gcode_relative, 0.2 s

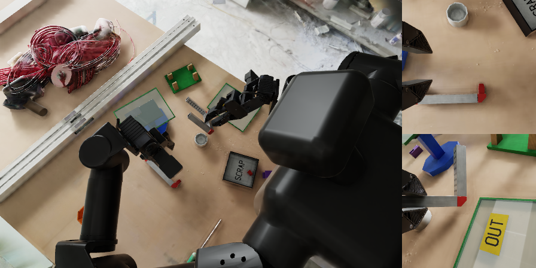R 299 -75 73, 40 54 -74, -84 -10 -53, 18. L 347 120 104, -8 -11 -99, 14 98 -12, 41. Camera 137 185 964, 17 -22 -96, -79 -62 0

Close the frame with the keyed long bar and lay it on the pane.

T1 G91 G1 X-1.8 Y-2.1 Z-0.5 A-3.6 B-2.6 C3.5 S0.0
T2 G91 G1 X4.9 Y23.7 Z-16.9 A3.1 B4.6 C0.9 S41.8
